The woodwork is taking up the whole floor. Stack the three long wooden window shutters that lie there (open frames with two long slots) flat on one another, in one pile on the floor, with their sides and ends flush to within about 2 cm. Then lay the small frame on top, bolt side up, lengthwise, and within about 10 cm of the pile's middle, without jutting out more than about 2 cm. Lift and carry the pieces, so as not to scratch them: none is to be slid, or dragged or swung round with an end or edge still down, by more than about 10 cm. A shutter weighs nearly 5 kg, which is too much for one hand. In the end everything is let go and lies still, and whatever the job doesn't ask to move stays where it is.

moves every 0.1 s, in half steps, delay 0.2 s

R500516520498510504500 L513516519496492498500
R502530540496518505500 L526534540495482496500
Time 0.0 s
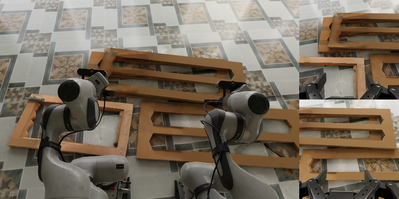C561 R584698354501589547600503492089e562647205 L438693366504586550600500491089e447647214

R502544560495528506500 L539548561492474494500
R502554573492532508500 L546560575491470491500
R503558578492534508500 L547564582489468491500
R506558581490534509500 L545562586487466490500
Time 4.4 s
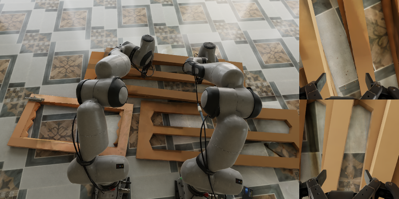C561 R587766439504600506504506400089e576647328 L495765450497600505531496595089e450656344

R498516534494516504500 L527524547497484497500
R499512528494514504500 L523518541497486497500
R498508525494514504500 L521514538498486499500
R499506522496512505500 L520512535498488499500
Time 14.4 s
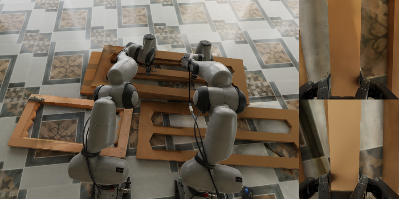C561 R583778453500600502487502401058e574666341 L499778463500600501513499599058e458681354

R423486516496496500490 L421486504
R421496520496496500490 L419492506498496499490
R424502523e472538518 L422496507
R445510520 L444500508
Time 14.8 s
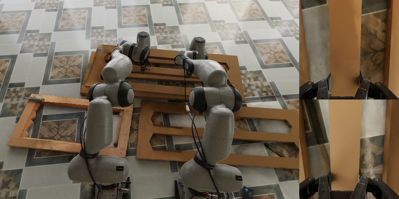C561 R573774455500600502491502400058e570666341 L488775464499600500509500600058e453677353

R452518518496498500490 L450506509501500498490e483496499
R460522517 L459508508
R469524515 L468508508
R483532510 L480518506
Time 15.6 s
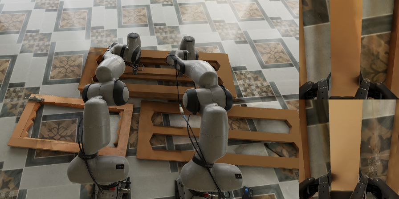C561 R559778459499600502495502400058e565673344 L474779464499600499504501600058e448676353

R508538506 L508532512502506496490
R508536508 L508536512503506497490
R509536509 L507536514503506499490
R509536510 L507536514503506499490
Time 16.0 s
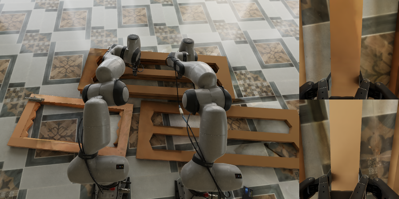C561 R559782458499600500495500400058e565675345 L474782464499600499504501600058e448677354

R508532508 L508532512501506498490
R508534506 L507532510500508500490
R507532503 L506530507500508500490
R507534503 L506532505498508499490
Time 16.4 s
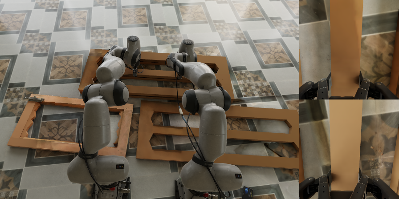C561 R559784459499600501495501400058e565677345 L474784464499600500504500600058e447678354

R508536501 L506534505498508499490
R508538501 L506538505498508499490
R500500500500500500490 L500500500500500500490
hold
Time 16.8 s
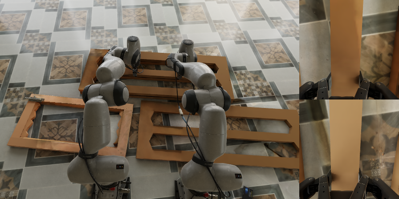C561 R559784459499600501495501400058e565677346 L474785465500600501504499600058e447678354

hold
hold
hold
hold
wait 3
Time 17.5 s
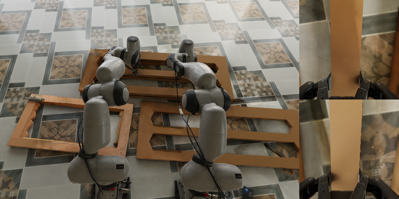C561 R559784460499600501495501400058e565677346 L474785465500600501504499600058e447678354

hold
hold
hold
hold
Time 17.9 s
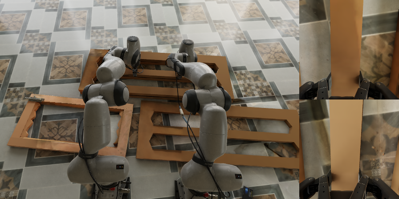C561 R559784460499600501496501400058e565677346 L474785465500600501503499600058e448678354

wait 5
R501500498500502500531 L501500503500502500531
R501498498500502500531 L502498501500502500531
R501480498500502500531 L502480501500502500531
R500500500500500500524 L500500500500500500524
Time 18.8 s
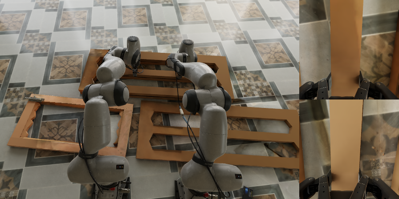C561 R559783460499600502496502400062e565676345 L474784465500600502503498600062e448677354

R500500500500500500514 L500500500500500500514
R501536494 L500540485494500499505
R501558487 L499570473489500500500
R502574481493500501500 L498592466487500501500
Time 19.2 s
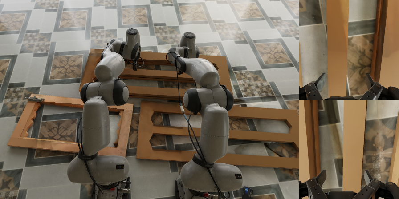C561 R558769464499600507496507400089e565671344 L475768471501600510503490599089e448672352

R503582479491500500500 L497604462484500502500
R503582479491500500500 L497606462484500502500
R503576484494500499500 L497606462484500502500
R503560493 L497598468487500501500
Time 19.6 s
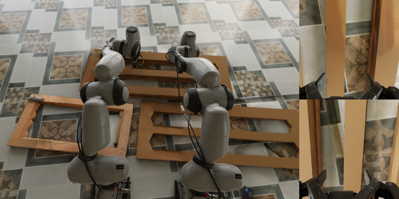C561 R558769464499600506496506400089e565671343 L475765472501599511503489599089e448671351

R502536501 L497578477491500500500
R502510510 L497550488
R503494512 L496522498
R501488512 L496498505
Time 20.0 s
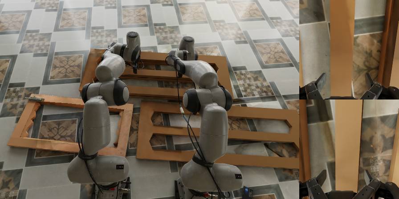C561 R558779461499600502496502400089e565675345 L475777467501600504503496600089e448674353

R501490507 L496488509
R501492503 L495488506
R502496501 L497490503
L498494499
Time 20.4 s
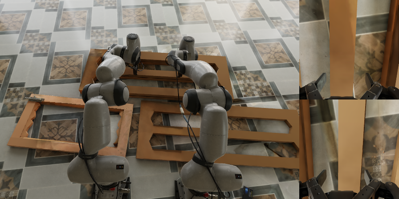C561 R558778462499600504496504400089e565675345 L475779468501600504503496600089e448676353

L499496497
L502498496
L502500495
L502502495
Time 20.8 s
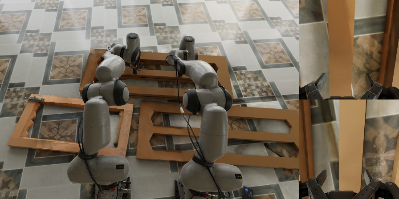C561 R559778462499600504496504400089e565675345 L475778468500600505503495600089e448675353

L502502495
L502502495
L502502495
L500500496
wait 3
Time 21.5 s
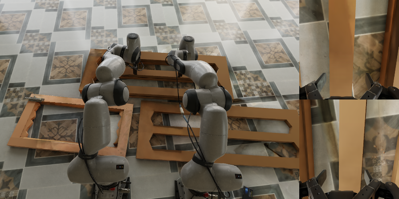C561 R559778462500600504496504400089e565675345 L475778468500600505503495600089e448675353

hold
hold
hold
hold
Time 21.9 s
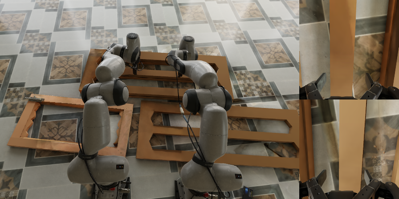C561 R559777463500600504496504400089e565675345 L475778468500600505503495600089e448674353

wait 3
R499472497 L501472503
R499442497 L502444501
R503402493 L503404497
R506374485 L505374489
R525392463 L522390461
R541424442 L540420439493500501500
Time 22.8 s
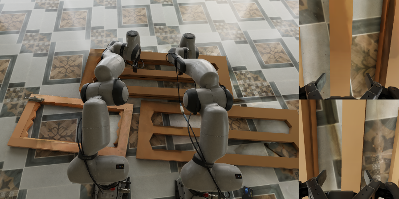C561 R559769463500600505496505400089e565671343 L475771469501600507503493600089e448671352

R557458420 L554452419491500500500
R544486430494500504500 L542482431492500499500
R544498430 L542496429494500499500
R542502431 L545500428
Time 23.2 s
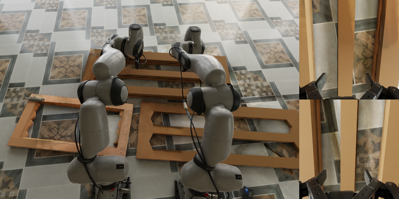C561 R565756458501600504495504400089e567660338 L481757464500600506504494600089e448661347

R547504424502498505500 L556502422
R533502440504498506500 L545498437
R535498437504498506500 L546494435
R536496433504498506500 L547494433
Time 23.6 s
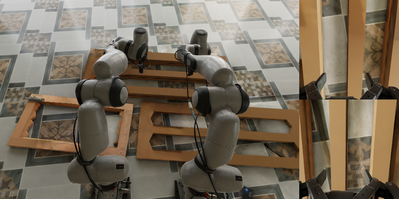C561 R573756448502600502494502400089e570652333 L488758454500600505504495600089e449655343

R544496425504498506500 L555494426e527452459
R532496442504498506500 L542494440e524462467
R535496441506498507500 L545494437496498498500
R538496440506498505500 L545492437
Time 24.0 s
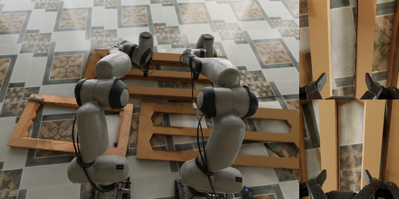C561 R581757439502600501494501400089e573645327 L496758445500600505505495600089e451649339

R543498434506498505500 L550494432
R532496448505498504500 L541494448
R534494447506498507500 L545494443
R537494446506498505500 L549494439
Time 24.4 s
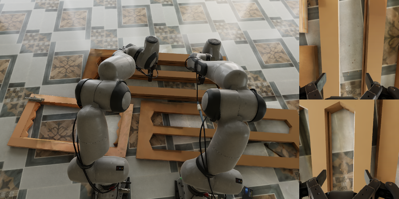C561 R589757430502600500494500400089e575640321 L503758436499600504506496600089e454645335

R545496439506498505500 L559494430
R534496454506498505500 L547494444
R535494452506498505500 L550492441
R537494451506498505500 L551492439497498497500
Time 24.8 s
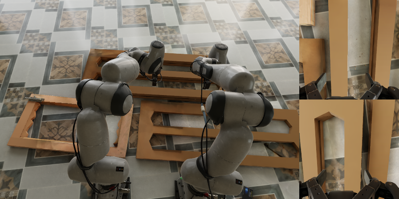C561 R596757420501600500494500400089e576636316 L510758428499600504506496600089e456641331

R545494443506498505500 L559492432
R534494458507498503500 L547492449
R537492457507498503500 L550492446
R538492453507498503500 L552492442
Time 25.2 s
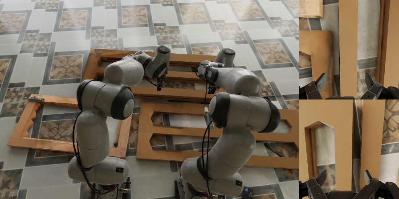C561 R603757411501600499494499400089e577632311 L517758419499600503506497600089e458639327

R546494446507498503500 L560492435
R537494462507498503500 L550492448
R540494459507498503500 L550492446
R541496457507498503500 L554494443
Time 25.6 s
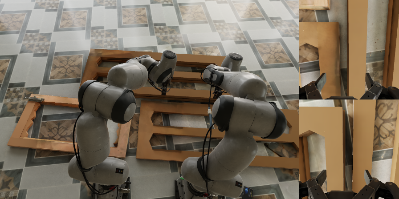C561 R611757402501600498493498400089e578630306 L525758410499600503507497600089e460636324

R549496449507498503500 L560496435497496497500
R538496464508498501500 L549496449
R540498463510498502500 L551498448e526492476
R542500460510498502500 L555500446e528492477
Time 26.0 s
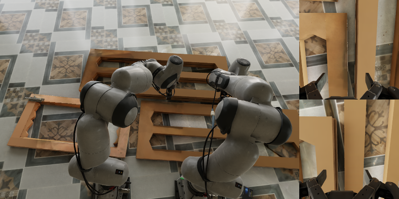C561 R618757393500600498493498400089e579628301 L532758401499600503507497600089e462635321

R550504452508498501500 L560502439
R541500466508498501500 L547500453
R544502465508498501500 L547502453499498497500
R545504463508498501500 L548504451
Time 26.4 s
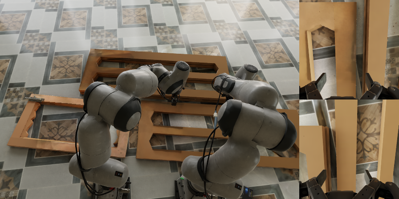C561 R625758384500600498493498400089e580626298 L540759392499600502507498600089e465634318

R553508456508498501500 L556508444
R542506470508498501500 L545506457
R545508467509498500500 L550508452496496498500
R549510465509498500500 L552510451
